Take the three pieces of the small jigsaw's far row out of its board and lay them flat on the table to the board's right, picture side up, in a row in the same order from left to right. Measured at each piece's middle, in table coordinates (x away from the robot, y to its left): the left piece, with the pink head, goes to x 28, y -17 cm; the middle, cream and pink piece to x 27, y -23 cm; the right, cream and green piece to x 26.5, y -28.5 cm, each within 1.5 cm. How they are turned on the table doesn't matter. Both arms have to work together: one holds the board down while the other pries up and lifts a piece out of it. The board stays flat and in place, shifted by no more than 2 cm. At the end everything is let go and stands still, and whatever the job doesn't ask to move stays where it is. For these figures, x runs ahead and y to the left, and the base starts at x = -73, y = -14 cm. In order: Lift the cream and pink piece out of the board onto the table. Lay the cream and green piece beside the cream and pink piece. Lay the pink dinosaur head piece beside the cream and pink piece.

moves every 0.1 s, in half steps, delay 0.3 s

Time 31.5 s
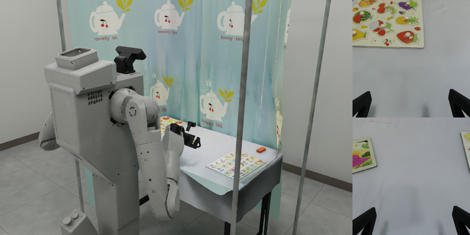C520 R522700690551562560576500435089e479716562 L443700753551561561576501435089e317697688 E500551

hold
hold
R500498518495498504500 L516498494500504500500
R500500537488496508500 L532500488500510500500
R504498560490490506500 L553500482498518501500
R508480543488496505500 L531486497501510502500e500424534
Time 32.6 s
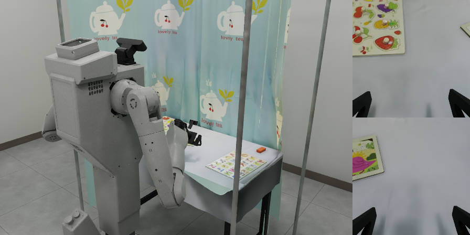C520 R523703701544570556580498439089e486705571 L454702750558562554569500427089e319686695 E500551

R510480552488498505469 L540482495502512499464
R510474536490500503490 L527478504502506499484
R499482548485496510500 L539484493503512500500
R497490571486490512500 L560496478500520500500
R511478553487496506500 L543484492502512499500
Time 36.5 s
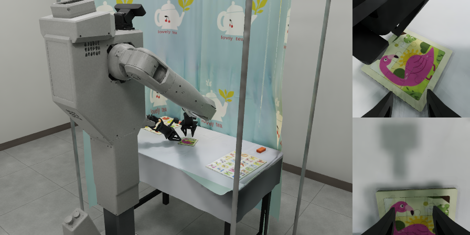C520 R516716750505599512593500463044e527634639 L503714738578561518522501402039e356658709 E500551

R503496500e523462512 L487518498
R498494501e529452515 L486518496
R508486506 L489512496
R511484509 L488514495
R505492503e513472510 L485518495
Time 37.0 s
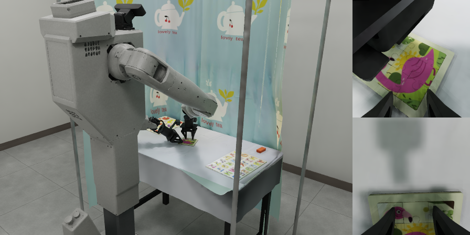C520 R517718750505599512593500463044e529630641 L505717738578560518522501402039e359659708 E500551

R499500496e516468510 L481522493
R503496500 L478526493
R504488507 L478528493
R501494502 L481526493
L481526493498500507500
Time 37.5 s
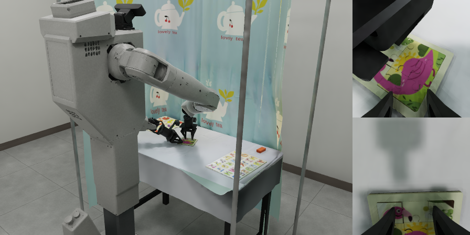C520 R517718750504599512593500463044e532625644 L505717738580558518522501402039e358659708 E500551

L479526491498500507500
L481526493498500507500
L481526493498500507500
L481524493498500507500
L481524493498500507500
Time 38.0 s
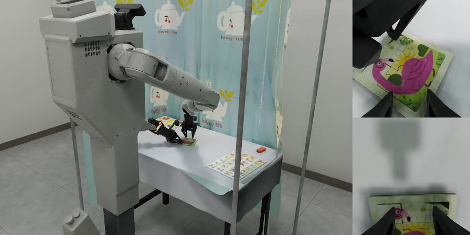C520 R518717751505599512593500463044e533624644 L505717738580557518521501402039e358659708 E500551

L481524493498500507500
R500502500 L481524493498500507500
R500506500 L482524494498500507500
R503508500 L481524493498500507500
R503508497 L481524493498500507500
R500510494 L481524493498500507500
R497512490 L482524494498500507500
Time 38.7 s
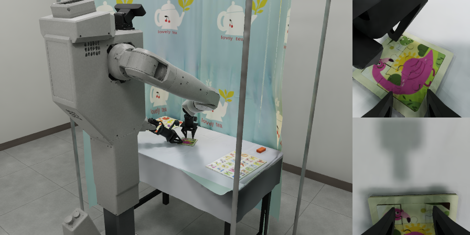C520 R518717750504599513593501463044e533624644 L505717738580557518521501402039e358659708 E500551

R498518486 L482524494498500507500
R499522480 L481524493498500507500
R496524477 L481524493498500507500
R496524477 L481524493498500507500
R494526474 L482522494497500505500
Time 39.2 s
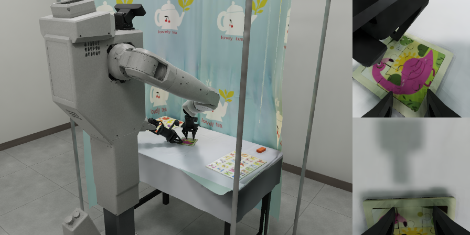C520 R519718751505599514593501463044e533624644 L505717738580557518521501402039e358659708 E500551

R494530471 L482522494
R496534467 L482522494498500507500
R495538463 L484522493498500507500
R495540460 L482522494498500507500
R495540463 L484522493498500507500
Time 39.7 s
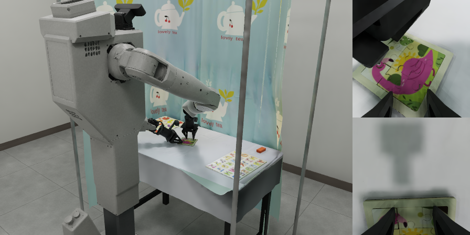C520 R519718751505599516593501462044e534624643 L505717738580557518521501402039e357659708 E500551

R495540463493498501500 L484522493498500507500
R495538463493498501500 L482522494498500507500
R495538463493498501500 L482522494498500507500
R495538463492498499500 L484522493498500507500
R495540463492500499500 L484522493498500507500
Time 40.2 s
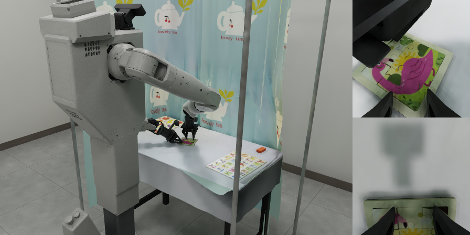C520 R519718751505598517593502463044e534624642 L505717738580557518521501402039e357659708 E500551

R495540463492500499500 L484522493498500507500
R495538463492498499500 L484522493498500507500
R496540461492498499500 L482522494498500507500
R499540462492498499500 L482522494498500507500
R496538461492500499500 L484522493498500507500
R495538463492500499500 L482522494498500507500
R495540463492498499500 L482522494498500507500
R495538463492498499500 L484522493498500507500
R495538463492498499500 L482522494498500507500
R495538463493498501500 L484522493498500507500
R495540463493498501500 L484522493498500507500
R495538463492500499500 L482522494498500507500
R495540463492500499500 L484522493498500507500
R495538463492500499500 L482522494498500507500
R495538463492500499500 L484522493498500507500
R495540463492498499500 L484522493498500507500
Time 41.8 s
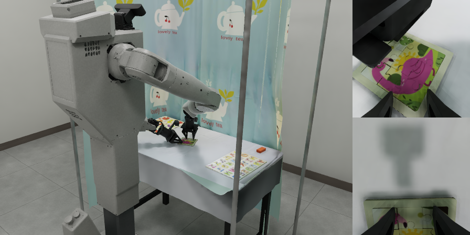C520 R519718751505598518593503463044e534624642 L505717738580557518521501402039e357659708 E500551

R495540463490498501500 L484522493498500507500
R495538463490500501500 L484522493498500507500
R499540462492500499500 L482522494498500507500
R499540462492498499500 L484522493498500507500
R499540462492498499495 L484522493498500507500
R498540460492500499495 L484522493498500507500
R498540460490500501495 L484522493498500507500
R499540462492500499495 L484522493498500507500
R499540462492498499495 L484522493498500507500
R500540460490498498495 L484522493498500507500
R500540460490500498495 L484522493498500507500
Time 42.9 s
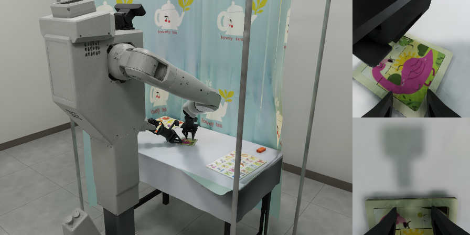C520 R519718751504598519593503463040e534624642 L505717738580557518521501402039e357659708 E500551

R499540459490500501495 L484522493498500507500
R500540460490500498495 L484522493498500507500
R502540459490500498495 L484522493498500507500
R503538461490500498495 L484522493498500507500
R503540461490500498495 L484522493498500507500
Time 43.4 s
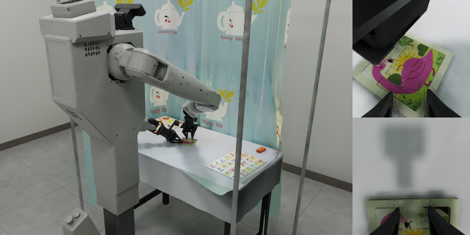C520 R518718751504598519593503463033e534624642 L505717738580557518521501402039e357659708 E500551

R505540459490498498495 L484522493498500507500
R505540459490498498500 L484522493498500507500
R506540458490500498500 L484522493498500507500
R503540458489500499500 L484522493498500507500
R506540458490500498500 L484522493498500507500
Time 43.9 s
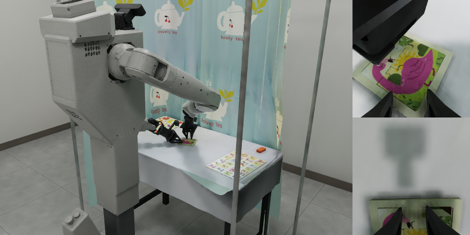C520 R518718751503598519593504463027e534624642 L505717738580557518521501402039e357659708 E500551

R506538458490500498500 L484522493498500507500
R502526472490500498500 L482522494498500507500
R500512484490500498500 L484522493497500505500
R496500495490498498500 L484522493498500507500
R492490509493498498500 L484522493498500507500
R494484508 L484522493498500507500
R500480503 L484522493498500507500
R500500500 L484522493498500507500
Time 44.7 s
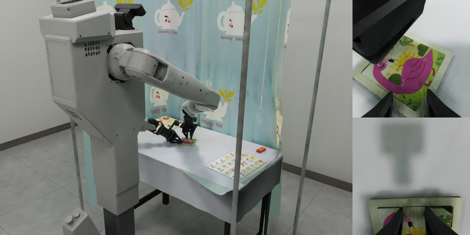C520 R518718751504599515593502463025e533624643 L505717738580557518521501402039e357659708 E500551

R500500500 L484522493498500507500
L484522493498500507500
L482522494498500507500
L484522493498500507500
L484522493498500507500
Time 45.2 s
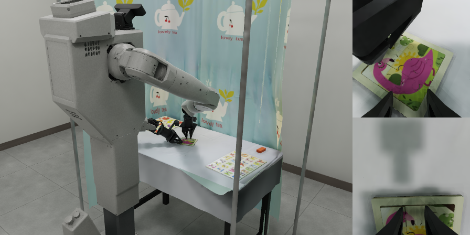C520 R517718751504599514593501463025e533624644 L505717738580557518521501402039e357659708 E500551

R502496499500500500519 L484522493498500507500
R503494497498500501519 L484522493498500507500
R503490497497500500512 L482522494498500507500
R504490499 L485522495498500507500
R503492503 L484522493498500507500
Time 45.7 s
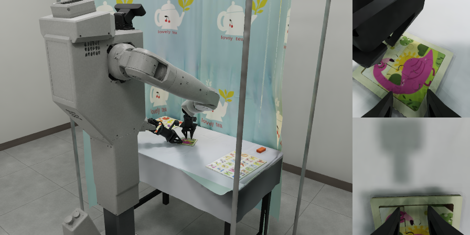C520 R517718751504599514593501463037e533624644 L505717738580557518521501402039e357659708 E500551

R503492503 L484522493498500507500
R501494502 L482522494498500507500
R501494502 L482522494498500507500
R501494502 L484522493498500507500
R501496502 L484522493498500507500
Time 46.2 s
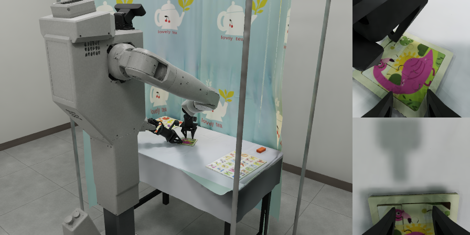C520 R518717750505599512593500463043e533624644 L505717738580557518521501402039e357659708 E500551

L484522493498500507500
L484522493498500507500
L484522493498500507500
R500500500501498502500 L484522493498500507500
L484522493498500507500
R502504499 L484522493498500507500
R502506499 L484522493498500507500
R499510496 L484522493498500507500
R495514491 L484522493498500507500
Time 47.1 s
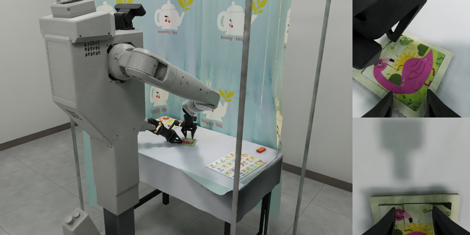C520 R518717751504599513593501463043e533624644 L505717738580557518521501402039e357659708 E500551

R496518485 L484522493498500507500
R499522480 L484522493498500507500
R500524479 L484522493498500507500
R499518483 L484522493498500507500
R496522480 L484522493498500507500
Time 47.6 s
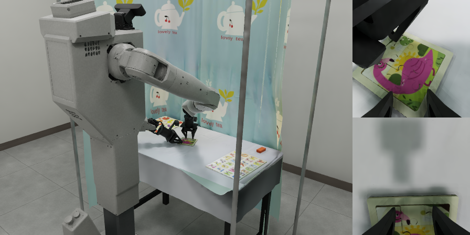C520 R518718750504599514593501463043e533624644 L505717738580557518521501402039e357659708 E500551

R495526478 L484522493498500507500
R494528474 L484522493498500507500
R493532470 L484522493498500507500
R491534468 L484522493498500507500
R493534470496498501500 L484522493498500507500
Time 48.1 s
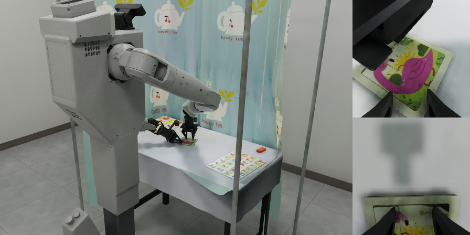C520 R518718750504599516593502463043e534624642 L505717738580557518521501402039e357659708 E500551

R493534470493498501500 L484522493498500507500
R493534470493498501500 L484522493498500507500
R493534470493498501500 L484522493498500507500
R493534470493498501500 L484522493498500507500
R493532470493498501500 L482522494498500507500
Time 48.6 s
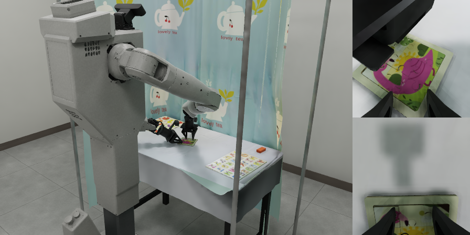C520 R518718750504598517593502463043e534624642 L505717738580557518521502402039e357659708 E500551

R493532470493498501500 L484522493498500507500
R493534470493498501500 L484522493498500507500
R494538465493498501500 L484522493498500507500
R493540461493498501500 L484522493498500507500
R495544457493498501500 L484522493498500507500
R495548454493498501500 L484522493498500507500
R497548453493498501500 L485522495498500507500
R495548454490498501495 L484522493498500507500
R495548454490498501495 L484522493498500507500
R495548454490498501495 L484522493498500507500
R496548456490500501500 L484522493498500507500
